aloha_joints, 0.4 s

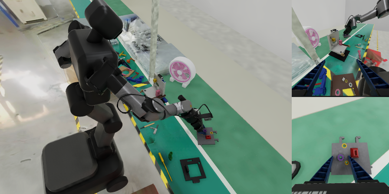R joints -41 -47 47 -58 -15 44 -15, 536 -442 30, 57 -37 -74, -52 -86 3, 50. L joints 37 23 14 -125 -72 -65 -2, 221 165 196, 55 -79 -27, -82 -58 2, 101. Camera -130 -892 1081, 31 62 -73, 90 -43 1
[0.654, 0.408, 0.252, -2.181, -1.264, -1.131, -0.029, 1.00, -0.713, -0.823, 0.824, -1.012, -0.268, 0.768, -0.266, 0.49]

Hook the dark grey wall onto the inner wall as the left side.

[0.654, 0.408, 0.252, -2.181, -1.264, -1.131, -0.029, 1.00, -0.718, -0.819, 0.825, -1.003, -0.268, 0.767, -0.265, 0.00]
